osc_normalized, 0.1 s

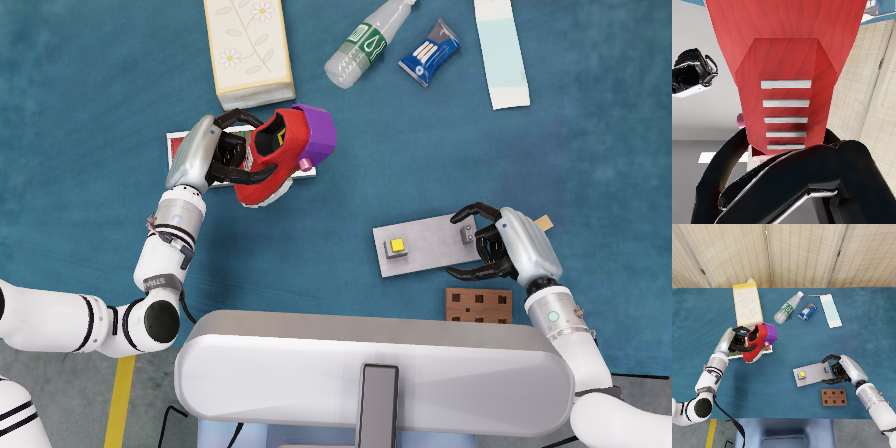R 358 -159 203, 7 94 -32, 98 -13 -16, 65, tips -28 91 126, -41 143 140, -43 79 92, -54 79 74, -68 84 61. L 480 108 236, 30 -95 -7, 94 31 -16, 54, tips 34 86 126, 53 135 138, 49 78 87, 63 78 74, 72 83 55. Camera 209 1 1117, 19 1 -98, 3 -100 0

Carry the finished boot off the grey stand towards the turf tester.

[-0.014, -0.093, 0.002, -0.063, -0.049, 0.002, -0.40, 0.000, 0.000, 0.000, 0.000, 0.000, 0.000, 0.000, 0.000, 0.000, 0.000, 0.000, 0.000, 0.000, 0.000, 0.000, 0.025, 0.018, -0.042, 0.089, 0.004, -0.022, 0.36, 0.000, 0.000, 0.000, 0.000, 0.000, 0.000, 0.000, 0.000, 0.000, 0.000, 0.000, 0.000, 0.000, 0.000, 0.000]
